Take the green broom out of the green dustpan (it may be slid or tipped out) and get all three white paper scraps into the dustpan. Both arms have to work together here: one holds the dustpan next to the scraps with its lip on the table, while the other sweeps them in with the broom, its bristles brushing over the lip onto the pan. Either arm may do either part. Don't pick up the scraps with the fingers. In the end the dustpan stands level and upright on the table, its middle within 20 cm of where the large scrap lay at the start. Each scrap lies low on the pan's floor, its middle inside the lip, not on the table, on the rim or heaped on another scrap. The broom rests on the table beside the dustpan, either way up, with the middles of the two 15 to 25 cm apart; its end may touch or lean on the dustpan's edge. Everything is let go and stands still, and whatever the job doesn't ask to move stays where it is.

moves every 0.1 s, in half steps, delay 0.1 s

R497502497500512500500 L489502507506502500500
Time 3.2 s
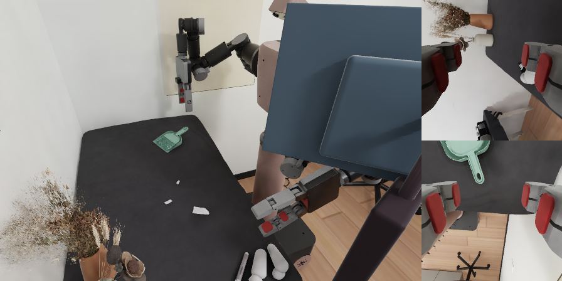C534 R463655562500600496463504593105e477603593 L537655367412535468531594517105e583638432

R493504495500522500500 L477504517512504502505
R485508488500544500500e496486522 L455510528522508504500
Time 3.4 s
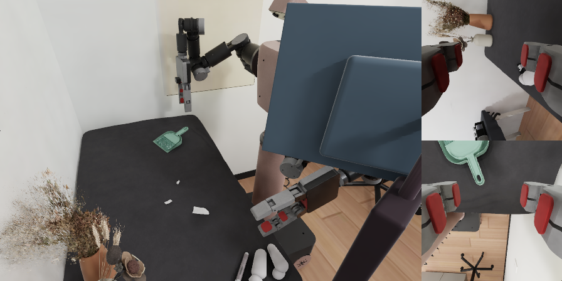C534 R462655562499600495469504595105e477603594 L536656367412536469531593520105e582638432

R481512482501562498500e495482524 L436514540530512505500e451482466
R477512487501570498500 L426512545534512506500e439474464
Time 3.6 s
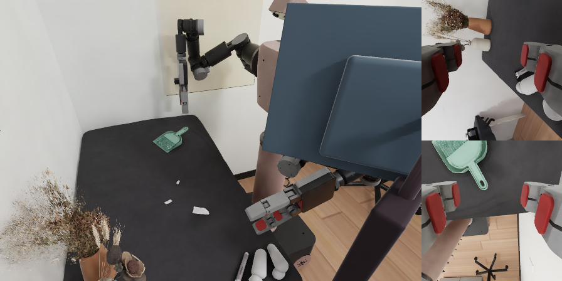C534 R460656559499600495489505599106e476602595 L531658370411537475530591528106e579637430

R477512481501574498500 L422510541535510509500
R476514478501574498500 L421512545537514510500
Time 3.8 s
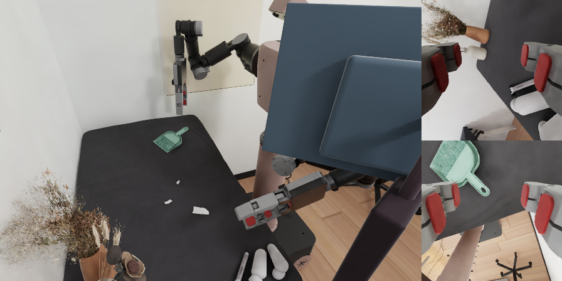C534 R458657557498600496517505598106e476601595 L524660374409538483530587538106e573634427

R476514478500572500500e498496489 L422512550538514508500e460468487
R478514479500574500500e498496489 L422512548536514507500e460464487
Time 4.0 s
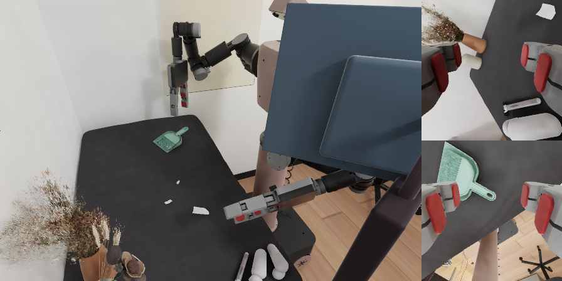C534 R455659555497600496545505589106e476601592 L515662378408537492529582549106e570631426

R477514481501574498500 L420510547538514508500
R485516482499572497500 L420508547533516508500
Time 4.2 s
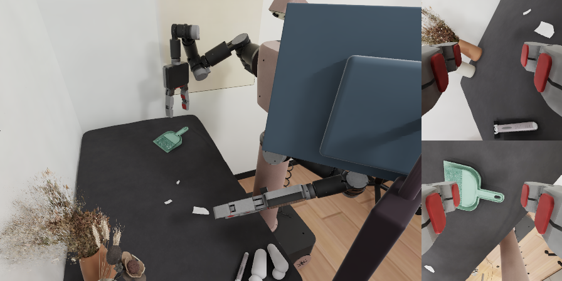C534 R453660553496600497564505577106e476601591 L510663382407536499529577557106e566628425

R496518483496574499500 L422504548527516508500
R507524488494574498500 L423492550512520509500
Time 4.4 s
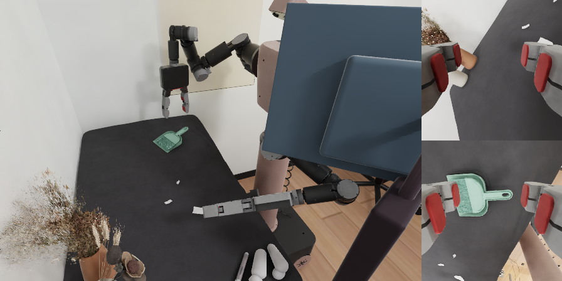C534 R451661550496600497587505550106e476602588 L499665387406532510531568566106e564626424

R514528490493574497500 L423484552500526511500
R515528493492572499500 L427476552491528512500
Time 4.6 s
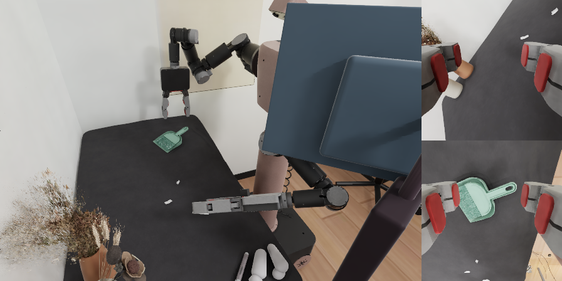C534 R451664549496600496597505522106e477605587 L491664392406529519534567566106e562624424

R518530492492572499500 L425470551485530511500e504504500
R520530493493572497500 L428470550483528511500e510512497
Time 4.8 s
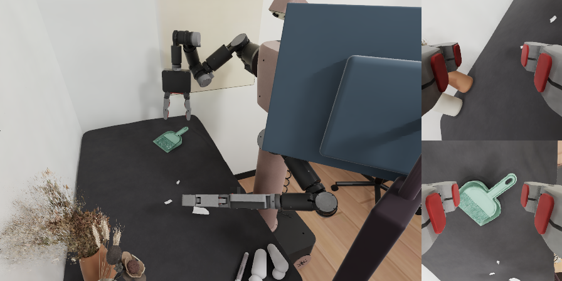C534 R453667548494600494600505493106e479611585 L483662396407526527537571560106e562623423

R520530493493574497500e518538498 L435476553483528511500
R518528492493570497500e517536500 L454482538490522509500
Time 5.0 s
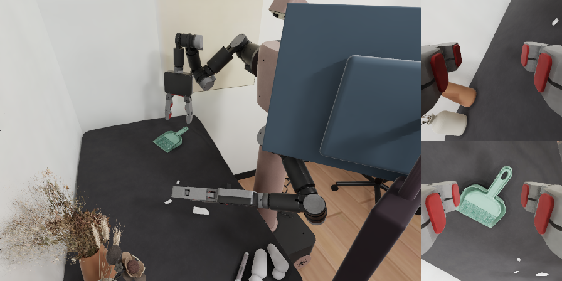C534 R454669547494600493596504472106e481614584 L477660399409525532540575553106e563624423

R517526496494564498500 L469484527493514506500
R512520496496546500500 L477494515495508502500e513518499
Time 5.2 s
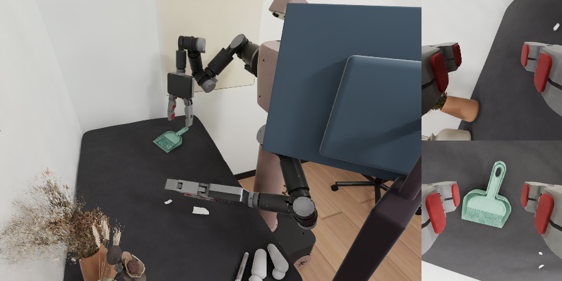C534 R456672546492599492581501441106e483619583 L471658404411524540541578546106e562624420

R510514495497530501500 L479502509494506500500e518524498
R507508498498514499500e502504507 L491504512496506499500
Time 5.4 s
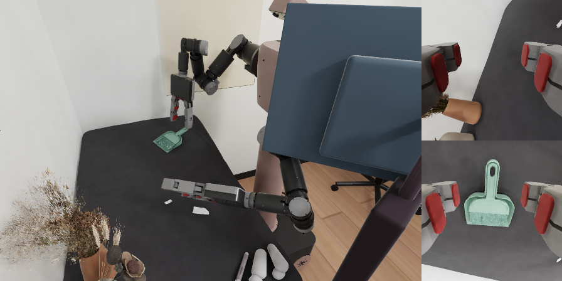C534 R457674546490599491570501429106e485622582 L469658404412525541542580543106e563626420

R504504501e497496514 L498498510
R500500506 L499496508
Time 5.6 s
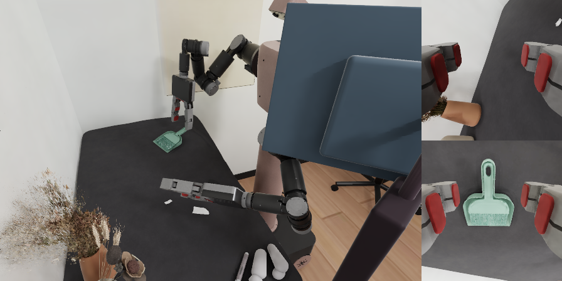C534 R458675545491599491568499426106e485623582 L468658404413525541543580542106e564627419

L499498508
L499498508
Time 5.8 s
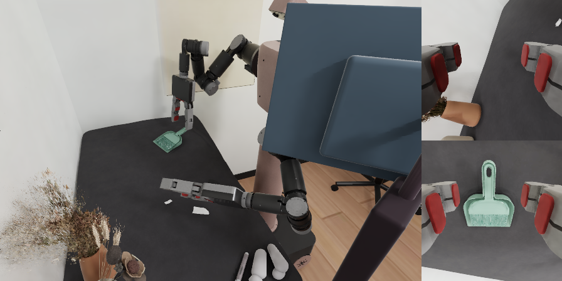C534 R458675545491599491568499426106e485623583 L468658405413525542543580542106e564627419

L500496506
L500498504
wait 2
R499512502500500500488 L485506501494502498500
R501522503499500502488 L470512500491506496500
R502538505499500504478 L468512501491508496500
